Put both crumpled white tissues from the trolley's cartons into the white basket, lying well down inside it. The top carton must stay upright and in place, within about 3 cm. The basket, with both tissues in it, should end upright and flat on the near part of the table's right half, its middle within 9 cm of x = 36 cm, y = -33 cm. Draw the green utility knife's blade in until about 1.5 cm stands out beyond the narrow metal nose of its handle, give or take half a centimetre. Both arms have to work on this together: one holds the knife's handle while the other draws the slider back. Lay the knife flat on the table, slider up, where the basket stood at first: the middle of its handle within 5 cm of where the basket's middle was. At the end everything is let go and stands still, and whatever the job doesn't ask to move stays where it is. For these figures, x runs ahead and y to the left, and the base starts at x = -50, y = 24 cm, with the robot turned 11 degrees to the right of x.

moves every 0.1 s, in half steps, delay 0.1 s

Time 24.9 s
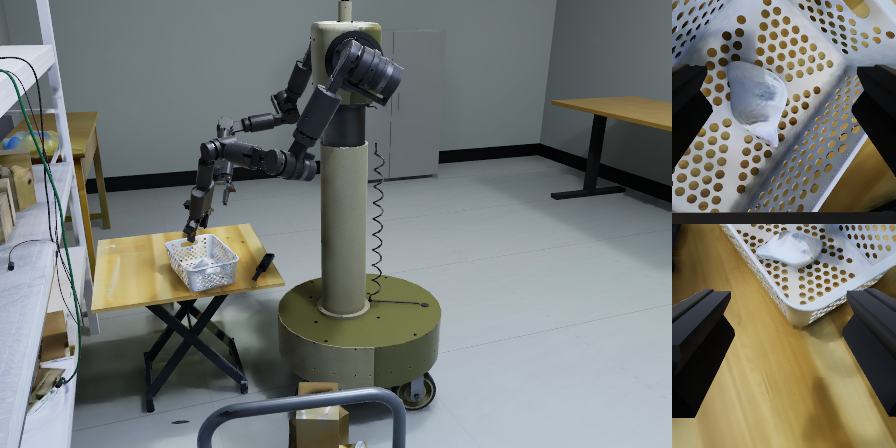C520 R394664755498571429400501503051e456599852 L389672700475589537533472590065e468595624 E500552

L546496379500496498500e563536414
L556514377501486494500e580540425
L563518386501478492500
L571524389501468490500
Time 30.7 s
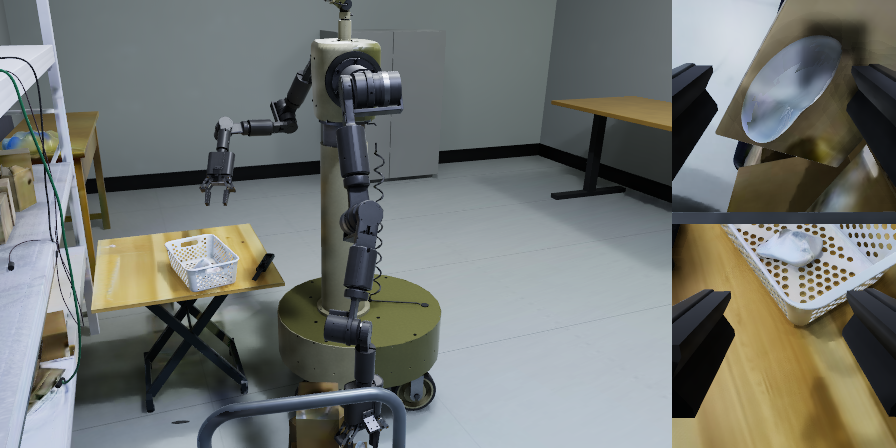C520 R394664755498571429400501503051e454610856 L519757545498600506414501449061e522614583 E500552

Le501494490
L498498498500500502484
L503498494500500500483
L505498495500500500474
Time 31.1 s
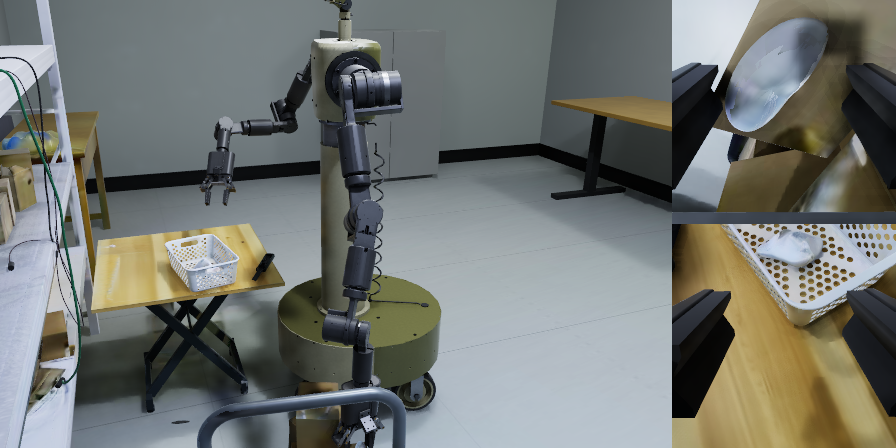C520 R394664755498571429400501503051e454609856 L517757546497600506414500449041e522614582 E500552

L503498496500500500489
L502498498500500500478
L500498498500500500486
L500500500500500500488
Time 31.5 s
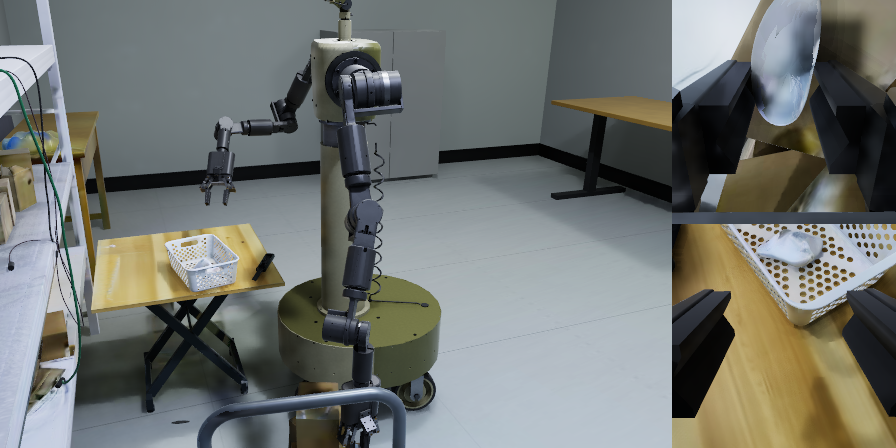C520 R394664755498571429400501503051e454609856 L517757546497600506414500449027e522613582 E500552

L500500500500500500489
L500490498500500500489
L500480498
L500466500
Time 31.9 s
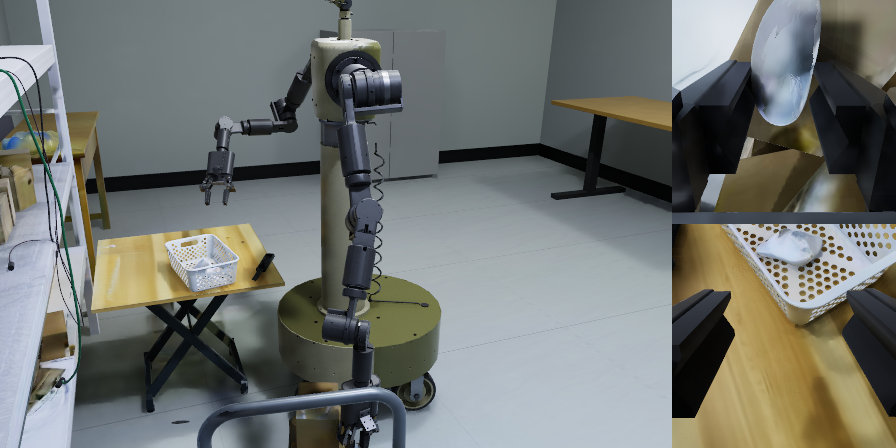C520 R394664755498571429400501503051e454609856 L517756545497600506414500449027e523612582 E500552

L502472498
Re500506502 L502464498e631514529
R500506500e497514504 L504450499e665516534
R500514502 L525430494497506495490e644496525
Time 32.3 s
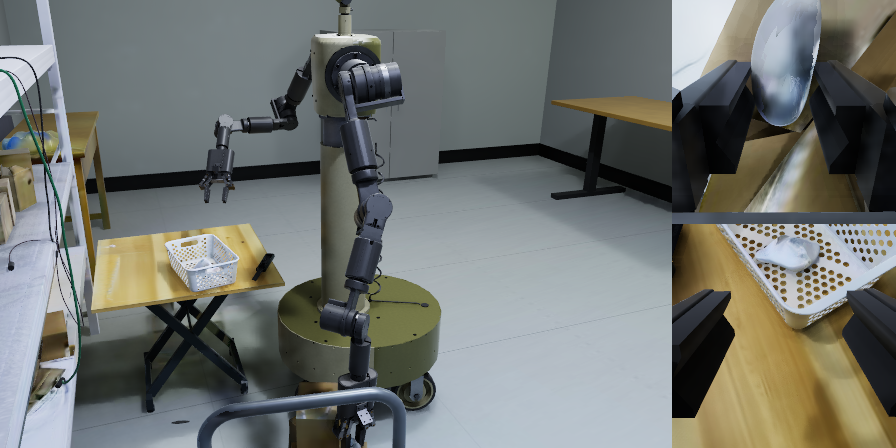C520 R394662755498571429400501504051e454606855 L514750545495600507415499448027e531610583 E500552

R500506500 L523434495498506498490
L510446501
L504462501
L502476500
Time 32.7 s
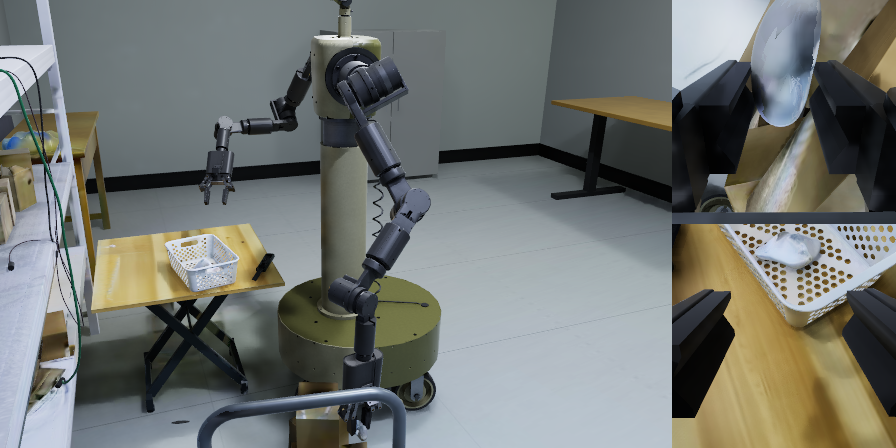C520 R394664755498571429400501503051e454607855 L518736544496600506414499450027e551608586 E500552

L502490502
hold
L501502504
hold
